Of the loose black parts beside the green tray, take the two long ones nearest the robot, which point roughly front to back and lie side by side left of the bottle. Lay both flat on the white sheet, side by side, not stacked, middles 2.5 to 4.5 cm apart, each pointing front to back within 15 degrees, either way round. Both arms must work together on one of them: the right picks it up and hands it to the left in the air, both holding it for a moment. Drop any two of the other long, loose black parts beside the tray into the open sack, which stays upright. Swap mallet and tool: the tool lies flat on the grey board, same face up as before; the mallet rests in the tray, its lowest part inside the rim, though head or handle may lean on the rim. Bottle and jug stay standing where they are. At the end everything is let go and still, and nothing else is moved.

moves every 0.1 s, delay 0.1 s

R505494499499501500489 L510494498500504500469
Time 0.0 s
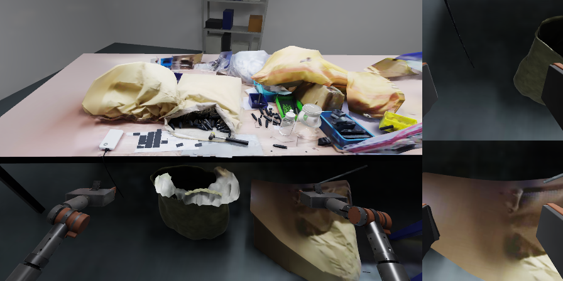C543 R615700381497569573600503500072e620653251 L386696380499566575600502500072e382652247 E500543

R511488496498501499488 L521488495500508500468
R517479495498502499495 L532480492500512500487
R521474493498503499500 L539475490499515501500
R522473493498504499500 L542473491500517501500
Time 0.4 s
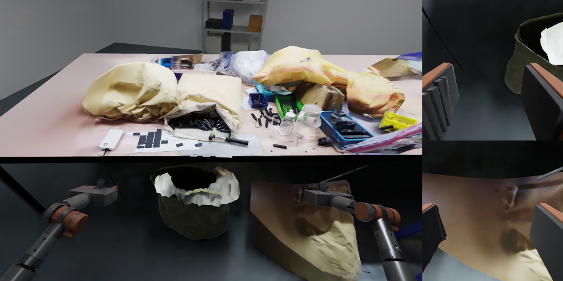C543 R620693379499572570600504496062e622653252 L398687377511566574599502484042e377651248 E500543

R522473494497504499500 L542473491500517500500
R522472494497503499500 L542473489499517500500
R523472494498503499500 L542473489500517500500
R523472494498504499500 L542473490500516500500
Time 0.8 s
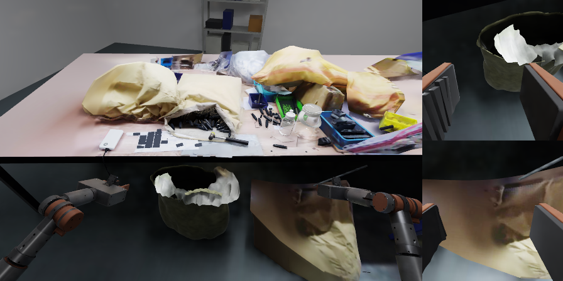C543 R629682376503575566599504491062e626652255 L416676373529566569592501460041e369649253 E500543

R522472494497504499500 L542473490500516501500
R522472495497503499500 L542472491500517501500
R523472494498503499500 L542472490500517500500
R523471494498504499500 L542472491500517500500
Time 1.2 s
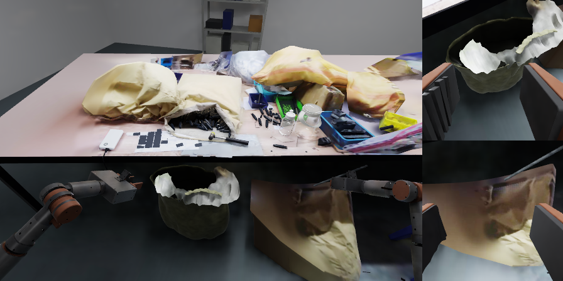C543 R638670374507578562599504485062e632650261 L434665369545567559579501439041e365646264 E500543

R522472494497504499500 L542473490500517500500
R522471495497503499500 L541472490501516500500
R523471495498503499500 L541472490500516500500
R523471495498504499500 L542472490500517500500
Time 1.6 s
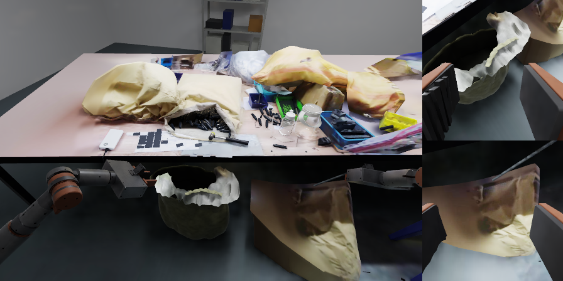C543 R647658371510581558598503479062e639647269 L452653365559567546562499422041e365641279 E500543

R522472494497504499500 L542471491501517500500
R522471495497503499500 L542472490501516501500
R523471495498503499500 L542472490500516501500
R523471495498504499500 L542472490500517500500e518477540
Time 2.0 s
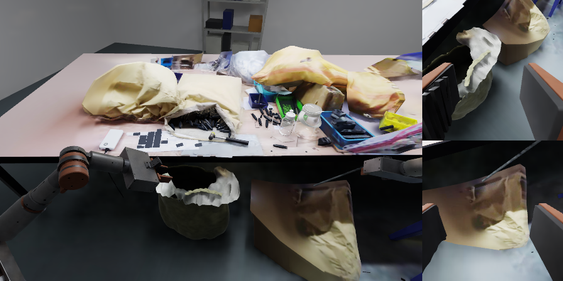C543 R657645369513584553596502473062e647641278 L472641360569567528538500408041e371633297 E500543

R522472495497504499500 L541471491501516500500
R518477496498503499500e522483513 L533477492501513500500
R515482497499502499500e519485508 L526482494500510500500
R509491498 L513491497500505500500
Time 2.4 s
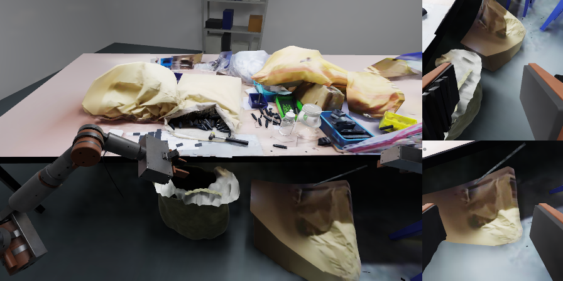C543 R663637367515585551595502469062e652636283 L484633357573567516523499403041e377627307 E500543

R504497499 L504497499
hold
hold
hold
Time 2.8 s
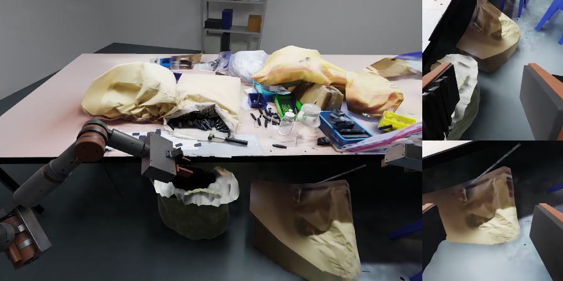C543 R664636368515585551595502469062e654635285 L485631358573566516522500402041e378626310 E500543

B505500502
B510499504
B515499506
B519499507
B520499508
B520498508
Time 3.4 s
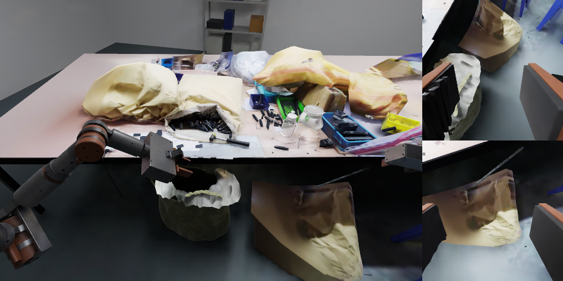C543 R662636366515585550595502468062e652635282 L483632358573567516521500402041e377626310 E500543

B520498508
B520498509
B520498509
B520498508
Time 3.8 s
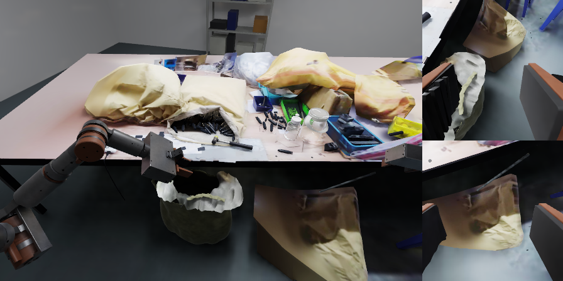C542 R661637371515585551595502469062e651636287 L482633360573567516522500402041e375627311 E500543

B520498508
B519498508
B519498508
B519498509
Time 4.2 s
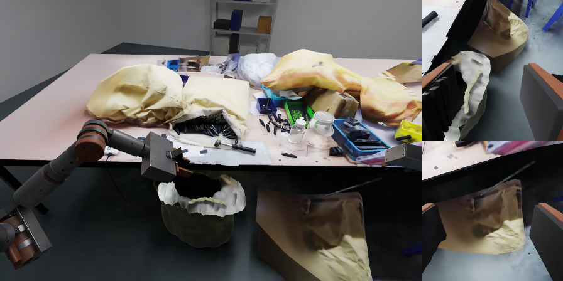C541 R660632374515585551595502469062e650631290 L481628363573567516522500402041e375622314 E500543

B520498509
B520498509
B520498509
B520498508
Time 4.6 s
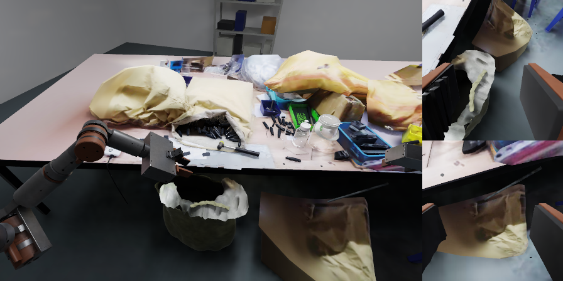C542 R658637371515585551595502469062e648635287 L479632361573567516521500402041e373626313 E500543

B520498508
B520498508
B520498508
B520498509
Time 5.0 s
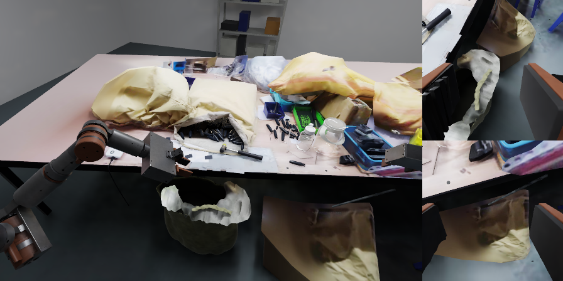C542 R663634370515585551595502469062e653633286 L484630360573567516522500402041e377624311 E500543

B520498509
B519498509
B519498509
B519498508
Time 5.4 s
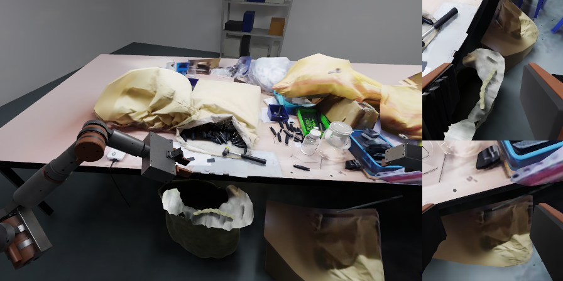C542 R661632369515585551595502469062e651631285 L482628360573567516521500402041e375622312 E500543

B520498508
B520498508
B520498508
B520499509
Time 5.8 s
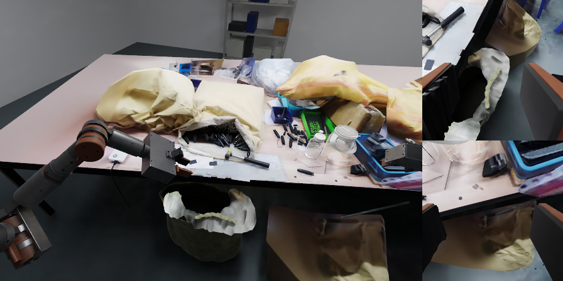C542 R659630368515585551595502469062e649629284 L480626358573567516522500402041e373620309 E500543

B520499509
B520499509
B520499509
B520499508
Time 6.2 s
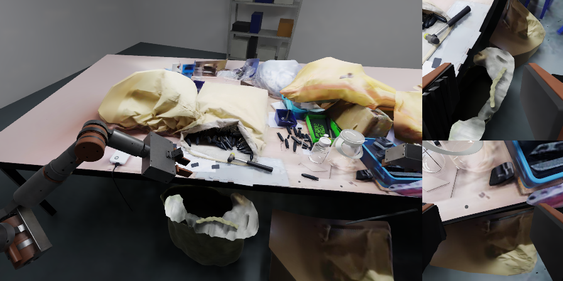C542 R665633365516585550595502468062e654632281 L486629358573567515520500402041e379623311 E500543

B520499508
B520499508
B520500508
B520500509
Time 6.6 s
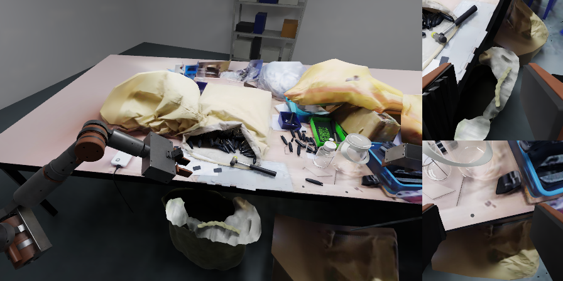C543 R661637365515585550595502469062e650636281 L482633355573567516521500402041e375627307 E500543

B520500509
B520500509
B520499509
B520499508
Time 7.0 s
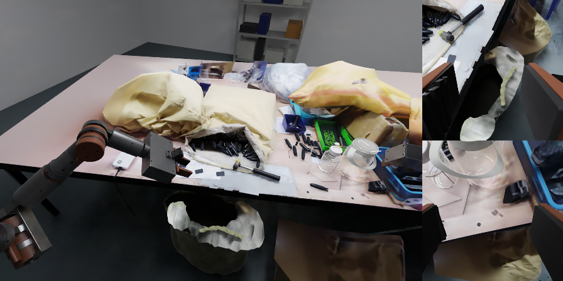C542 R662635367515585550595502468062e652634283 L483631358573567516521500402041e377625310 E500543

B520499508
B520500508
B519500508
B519500509
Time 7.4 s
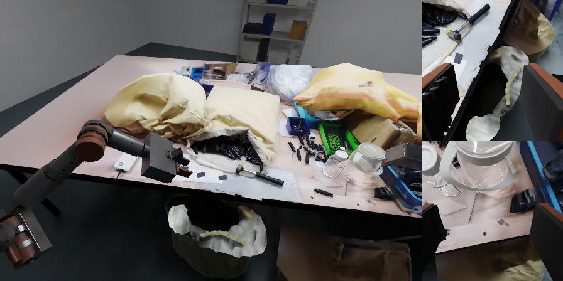C542 R662632368515585551595502469062e652631284 L483628358573567516521500402041e376622310 E500543

B519499509
B520499508
B520499508
B520500508
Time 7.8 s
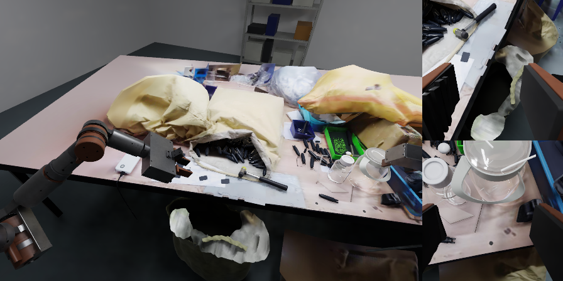C542 R661635369515585550595502469062e651634285 L482631360573567516521500402041e375625311 E500543

B520500508
B520500509
B520499509
B520499509
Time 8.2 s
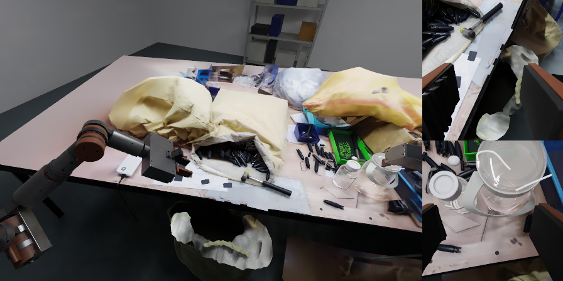C542 R662631369515585551595502469062e653630285 L484627358573567516522500402041e377621310 E500543

B520499509
B520499508
B520500508
B520500508
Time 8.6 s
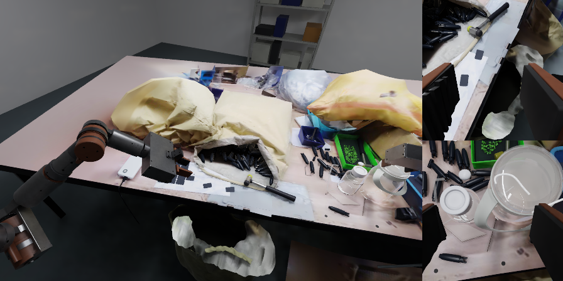C542 R666636365516585550595502468062e655635281 L487632357573567515520500402041e380626310 E500543

B520500508
B520499509
B520499509
B520499509
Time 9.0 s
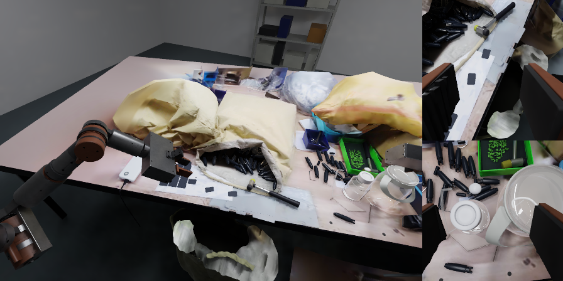C541 R664633368516585550594502467062e653632284 L485629361573567515520500402041e378623315 E500543

B520499509
B520500508
B520500508
B520500508
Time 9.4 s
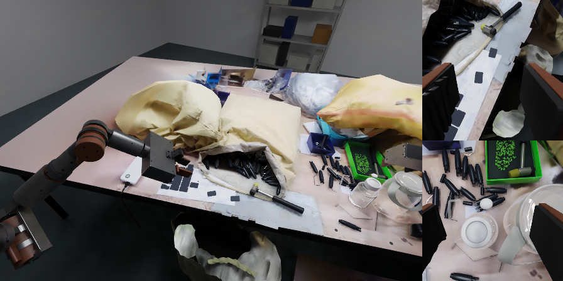C542 R663633367515585551595502469062e653632283 L484629357573567516521500402041e377623309 E500543

B520499509
B520499509
B520499509
B520499509
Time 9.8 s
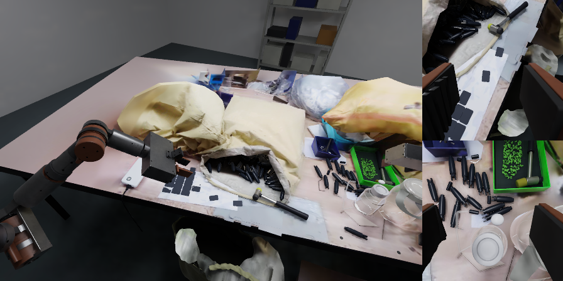C542 R661634367515585551595502469062e651633283 L482630357573567516521500402041e376624309 E500543

B520499508
B520500508
B520500508
B520500508
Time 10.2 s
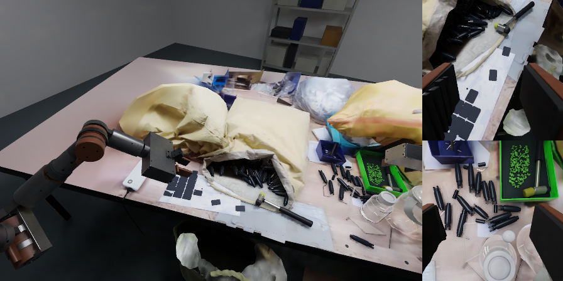C542 R668632368515585550595502468062e658631284 L489628359573567516521500402041e382622311 E500543

B520499509
B520499509
B520499509
B520499509
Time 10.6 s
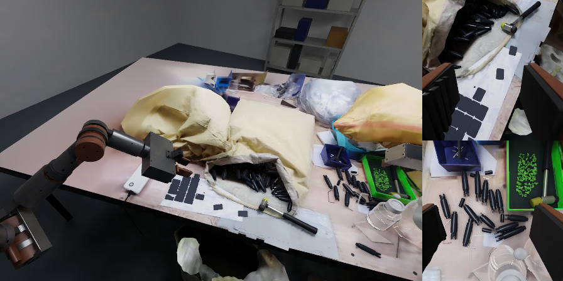C541 R662632368516585550595502468062e652631284 L483628359573567515521500402041e376622312 E500543

B515500506
B510500504
B505500502
hold
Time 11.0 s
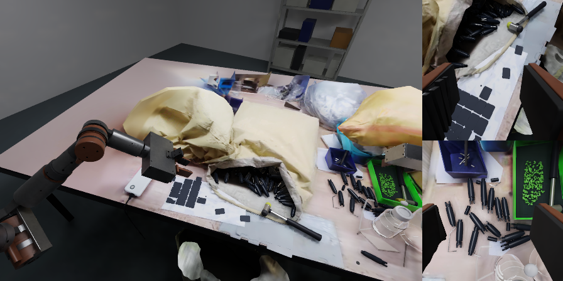C542 R661633370515585550595502468062e651632286 L482629361573567515521500402041e375623313 E500543

hold
hold
R502502503e501499501
R509508509498501500500e503497502
R517516515496502500500e506494503
